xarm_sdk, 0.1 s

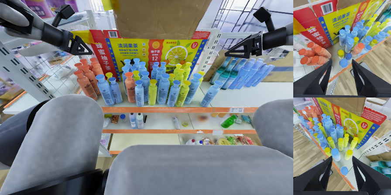R 492 -300 339, 57 58 -58, 72 -70 1, 54. L 491 325 341, 63 -42 -66, -56 -83 -1, 55. Base. Camera 66 60 494, 69 0 -72, 1 -100 0
right.set_servo_cartesian([491.9, -299.8, 339.1, 178.6, -54.6, 47.1])
right.set_gripper_position(514)
left.set_servo_cartesian([491.3, 325.5, 341.5, -179.5, -48.8, -34.1])
left.set_gripper_position(515)
base.move(0.0, 0.0, 0.0)

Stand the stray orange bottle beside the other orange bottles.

right.set_servo_cartesian([492.0, -300.0, 339.3, 178.5, -54.6, 47.1])
right.set_gripper_position(524)
left.set_servo_cartesian([491.4, 325.4, 341.2, -179.5, -48.8, -34.1])
left.set_gripper_position(528)
base.move(9.3, 3.3, 0.0)
